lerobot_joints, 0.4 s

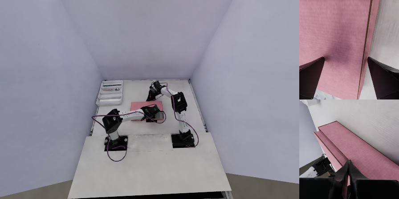R joints 25 131 100 -34 -44 33, 384 18 83, -1 76 -64, 4 -64 -76, 0. L joints -64 100 66 -31 -14 33, 224 -3 77, 41 -25 -88, -91 0 -43, 88. Camera -167 16 957, 54 -3 -84, -3 -100 1
{"right_j1.pos": 24.6, "right_j2.pos": 130.9, "right_j3.pos": 99.9, "right_j4.pos": -34.0, "right_j5.pos": -44.5, "right_j6.pos": 32.8, "right_grip.pos": 0, "left_j1.pos": -64.0, "left_j2.pos": 100.1, "left_j3.pos": 65.9, "left_j4.pos": -30.8, "left_j5.pos": -14.4, "left_j6.pos": 33.1, "left_grip.pos": 94}

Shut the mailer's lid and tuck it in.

{"right_j1.pos": 23.5, "right_j2.pos": 129.5, "right_j3.pos": 104.0, "right_j4.pos": -36.4, "right_j5.pos": -41.3, "right_j6.pos": 35.7, "right_grip.pos": 0, "left_j1.pos": -64.2, "left_j2.pos": 101.3, "left_j3.pos": 64.9, "left_j4.pos": -28.8, "left_j5.pos": -13.9, "left_j6.pos": 32.5, "left_grip.pos": 94}
